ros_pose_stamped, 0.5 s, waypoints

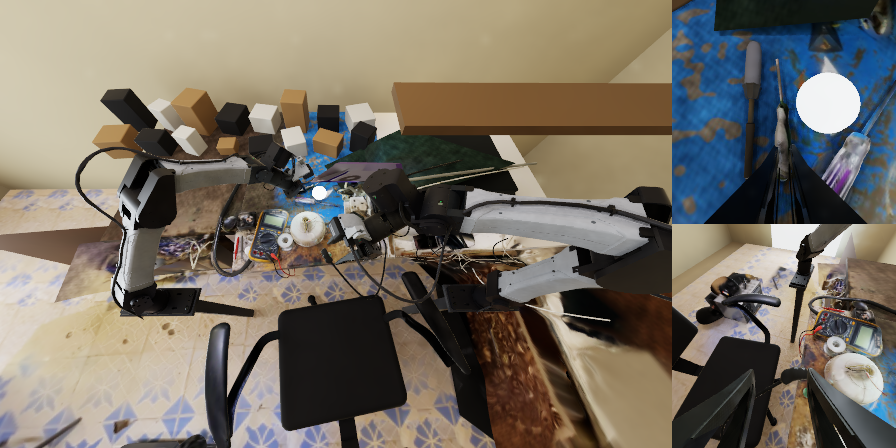R 84 -42 215, -28 77 -56, 93 36 2, 50. L 415 86 16, 28 -50 -82, -87 -49 0, 12. Camera -68 -34 657, 45 -2 -89, -1 -100 1
right_pose: {position: {x: 0.0843, y: -0.0422, z: 0.2152}, orientation: {x: -0.496, y: -0.732, z: -0.272, w: 0.379}}
right_gripper: {position: 0.0497}
left_pose: {position: {x: 0.4149, y: 0.0859, z: 0.0160}, orientation: {x: 0.823, y: -0.483, z: 0.257, w: 0.151}}
left_gripper: {position: 0.0121}

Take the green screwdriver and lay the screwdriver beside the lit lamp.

right_gripper: {position: 0.0501}
left_pose: {position: {x: 0.4144, y: 0.0860, z: 0.0430}, orientation: {x: 0.816, y: -0.486, z: 0.272, w: 0.154}}
left_gripper: {position: 0.0246}
